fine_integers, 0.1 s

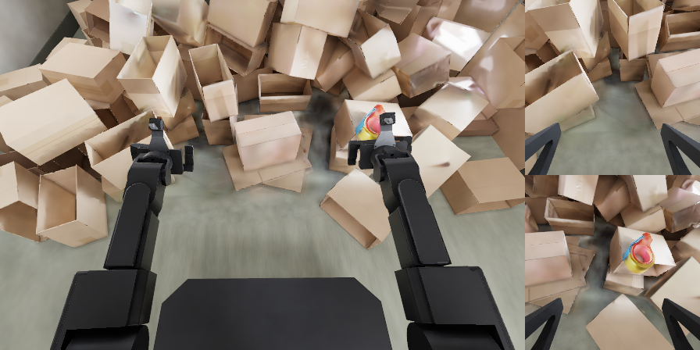R 614 -275 464, 86 -11 -51, -3 -99 16, 99. L 607 279 449, 83 10 -55, 3 -99 -13, 99. Base. Camera 217 24 968, 51 0 -86, -1 -100 0
61351,-27538,46427,26007,767,14712,9911,60728,27870,44871,-26568,516,-14147,9901,0,0,0

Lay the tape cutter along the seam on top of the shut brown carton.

61354,-27538,46432,26004,767,14716,9911,60728,27870,44872,-26568,516,-14147,9901,935,360,0
